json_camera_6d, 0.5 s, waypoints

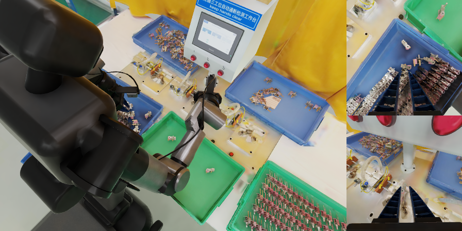R 164 -102 1084, 12 -36 92, 99 13 -8, 21. L -214 -33 1048, 39 46 80, 3 86 -51, 21. Camera 959, 0 -50 -86
{"right": {"position": [0.164, -0.102, 1.084], "rotation": [0.087, -0.924, -0.372, 0.989, 0.126, -0.082], "gripper": 0.021}, "left": {"position": [-0.214, -0.033, 1.048], "rotation": [0.920, -0.222, -0.323, 0.030, 0.862, -0.506], "gripper": 0.021}}

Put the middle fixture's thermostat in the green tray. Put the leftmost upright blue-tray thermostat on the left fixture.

{"right": {"position": [0.165, -0.104, 1.114], "rotation": [0.089, -0.925, -0.369, 0.989, 0.126, -0.078], "gripper": 0.022}, "left": {"position": [-0.198, -0.021, 1.069], "rotation": [0.920, -0.221, -0.323, 0.030, 0.863, -0.505], "gripper": 0.022}}
